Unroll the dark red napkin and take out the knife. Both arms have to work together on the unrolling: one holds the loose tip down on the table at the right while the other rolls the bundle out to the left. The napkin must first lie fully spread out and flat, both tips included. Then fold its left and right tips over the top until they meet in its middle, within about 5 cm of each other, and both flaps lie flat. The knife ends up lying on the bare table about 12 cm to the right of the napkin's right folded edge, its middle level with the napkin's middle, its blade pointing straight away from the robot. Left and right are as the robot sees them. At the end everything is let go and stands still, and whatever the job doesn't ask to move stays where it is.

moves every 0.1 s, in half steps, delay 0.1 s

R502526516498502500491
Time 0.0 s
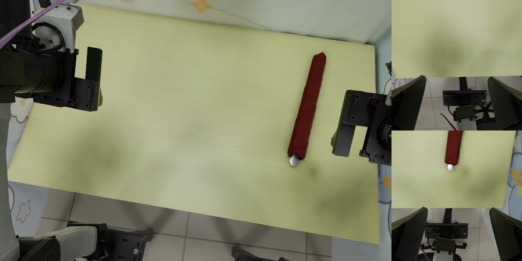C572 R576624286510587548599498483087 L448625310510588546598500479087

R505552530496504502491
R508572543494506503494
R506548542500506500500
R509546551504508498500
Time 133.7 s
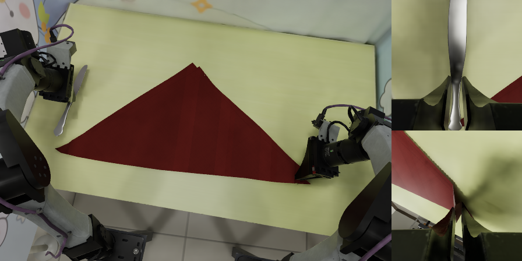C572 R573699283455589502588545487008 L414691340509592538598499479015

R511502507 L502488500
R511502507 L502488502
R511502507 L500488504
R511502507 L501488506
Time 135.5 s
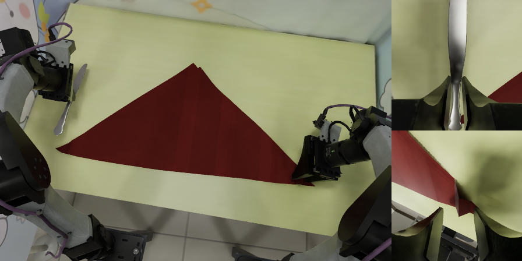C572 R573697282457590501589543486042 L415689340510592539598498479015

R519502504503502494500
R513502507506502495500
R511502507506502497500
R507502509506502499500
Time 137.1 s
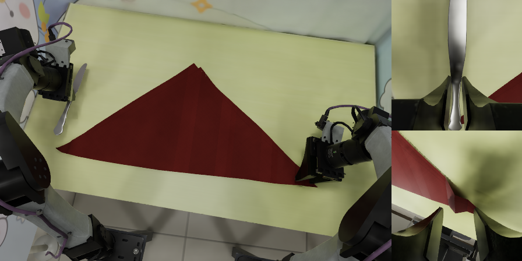C572 R576698281461592499591538487043 L415689340510592539598499479015

R513502507506502497500
R513504507506502497500
R511504509506502497500
R509504509506502497500
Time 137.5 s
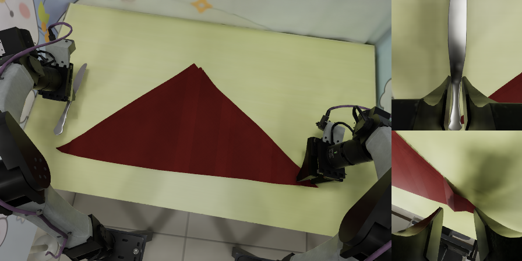C572 R577698280463593499592537486043 L415689340510592539598499479015

R501502512508502501500
R501502512508502501500
R501502512508502501500
R501502512508502501500
R501502512508502501500
R501502512508502501500
R501502512508502501500
R501502512508502501500
R501502512508502501500
R501502512508502501500
R501494510514504501500
R501488508518506500500
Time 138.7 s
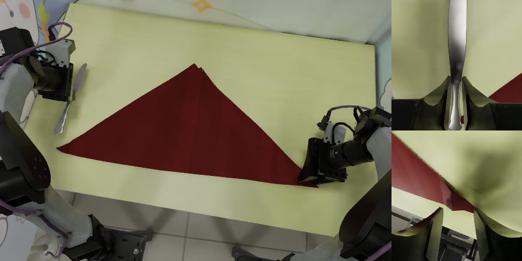C572 R578698280464593499592536486043 L415689340510592539598499479015

R487478513532512501500
R466470522544516501500
R445468530549518507500
R435468537548518513500
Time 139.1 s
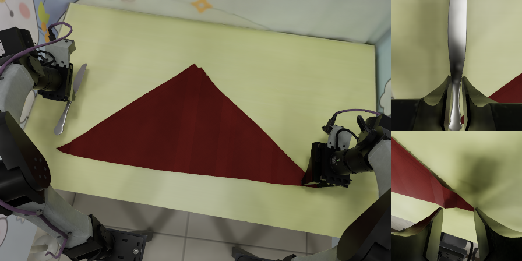C572 R580698278473596509595528487043 L415689340510592539598499479015

R432470547546516519500
R430472547541514524500
R436478545533510527500
R440482542527504527500
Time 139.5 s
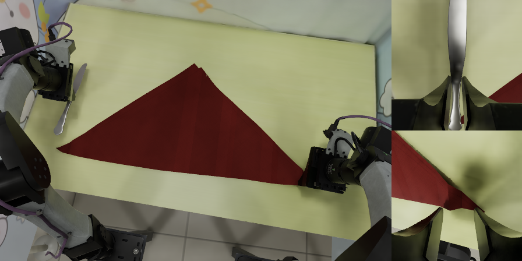C572 R578697278479595523596525484043 L415689340510592539598499479015

R442484538523502528500
R443486536523500528500
R443488536521500528500
R443490536521500528500
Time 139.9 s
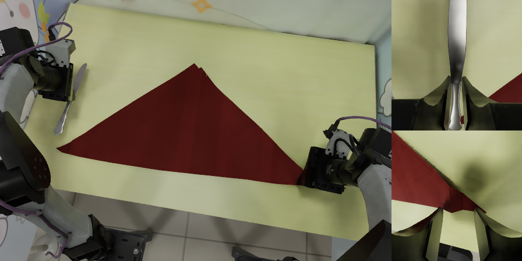C572 R578698279480595525595525483043 L415689340510592539598499479015

R443492534521500530500
R443494534521498530500
R443498534521498530500
R443498534521498530500
R443496534521498530500
R443496536521498530500
R443496534519498530500
R443496534519498530500
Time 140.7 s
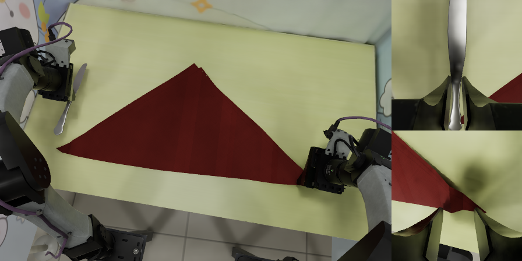C572 R578698279480595525595525483043 L415689340510592539598499479015

R443496534519498530500
R443496534519498530500
R443496534519498530500
R443496534519498530500
R443496534519498530500
R443496534519498530500
R443496534519498530500
R443496534519498530500
R500500500500500500500
hold
R496500502
R492500505
R494490505
R494482505
R491472509
R484462516507498509500
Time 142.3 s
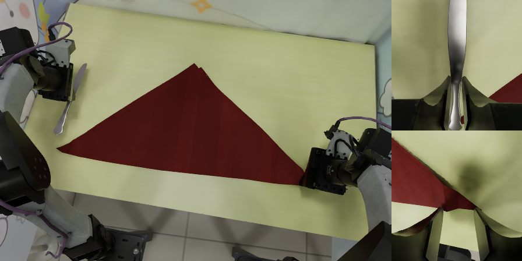C572 R580698278485596523596520482043 L415689340510592539598499479015

R460462526514498515500
R441466530516498518500
R431470531518496520500
R427474532518498522500
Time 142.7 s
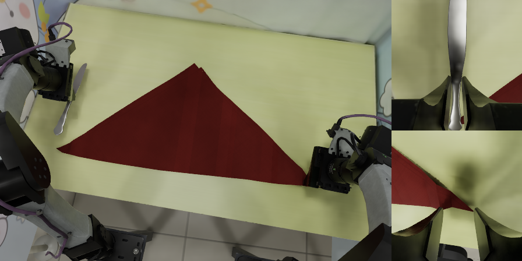C572 R582697278489597523597515483043 L415689340510592539598499479015

R427480530517498524500
R430484527517500524500
R433482531519500524500
R433482531521500524500
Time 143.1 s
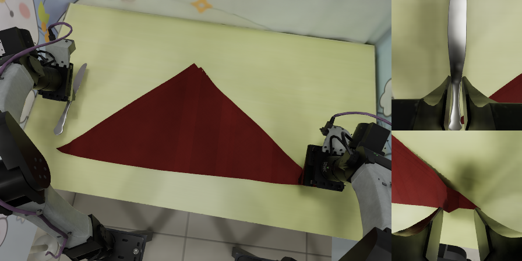C572 R578697279489597523598515485043 L415689340510592539598499479015

R433480533521500524500
R437478531519500524500
R441478528519500524500
R446478524517500524500
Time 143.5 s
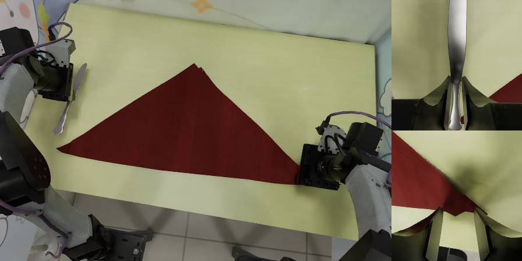C572 R576697281490596525598515485043 L415689340510592539598499479015

R446478522517500524500
R446478522515498525500
R446478522515498525500
R450480521515498525500
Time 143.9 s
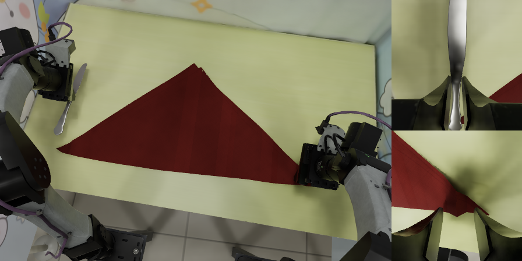C572 R576696281490596526598515484043 L415689340510592539598499479015

R457484516512498523500
R465490512508496521500
R471494509506496517500
R477496506505496514500
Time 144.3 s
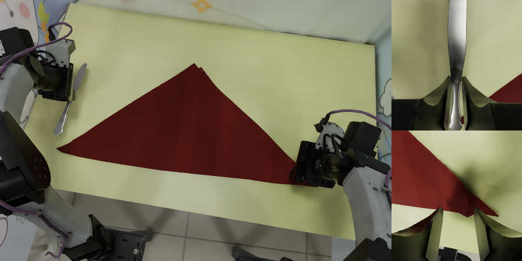C572 R572695283485594530597521484043 L415689340510592539598499479015

R484496504503496510500
R490498501503498506500
R496500498
hold
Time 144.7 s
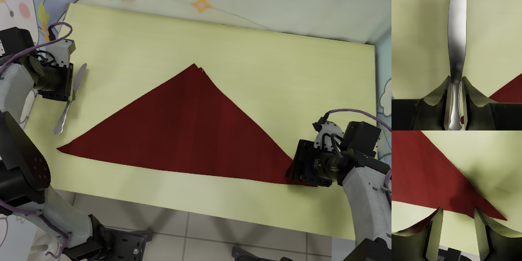C572 R570694284480592532596526486043 L415689340510592539598499479015

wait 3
R508506497498500496500
R512510497497500494500
R512510497497500494500
R512514497497500494500
R514516499497500494500
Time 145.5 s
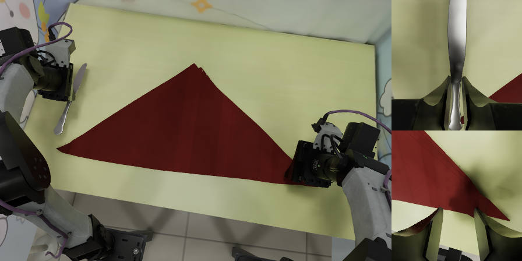C572 R569695283479592532595527486043 L415689340510592539598499479015

R516518500497500494500
R516518500497500492500
R516522500497500492500
R514524499497500494500
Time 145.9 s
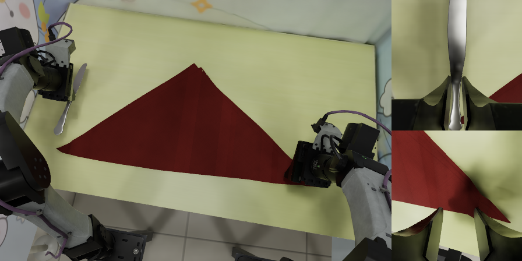C572 R569695283479592532595527486043 L415689340510592539598499479015

R516522498497500494500
R516518500497500494500
R514516501495500494500
R514516501495500494500
